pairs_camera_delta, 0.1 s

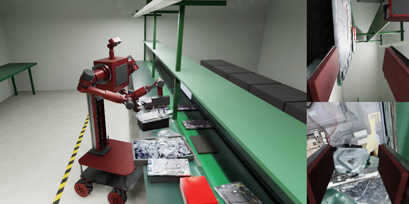R 73 91 2003, 7 94 33, 99 -11 10, 40. L -126 50 2147, 49 30 -82, -5 -93 -37, 41. Camera 911, 0 -94 -34

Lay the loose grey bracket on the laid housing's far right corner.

R: position x=+1 y=+4 z=+2 rotation rx=-0.1 ry=+0.0 rz=+0.1 grip=-8 | L: position x=+0 y=+0 z=+0 rotation rx=+0.0 ry=+0.0 rz=-0.1 grip=+1
